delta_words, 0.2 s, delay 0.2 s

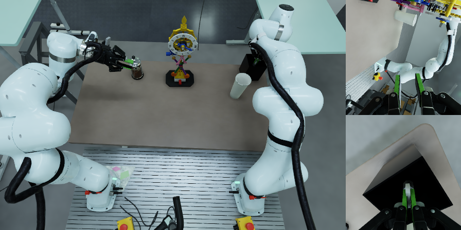R 521 913 824, 0 100 -1, 85 0 -52, 8. L -197 735 633, 93 34 -10, 36 -89 29, 29. Camera 1050, 1 90 44, 100 -1 0

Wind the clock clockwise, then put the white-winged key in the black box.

R left 1 down 13 tipaway 0 close 8 L right 0 open 1
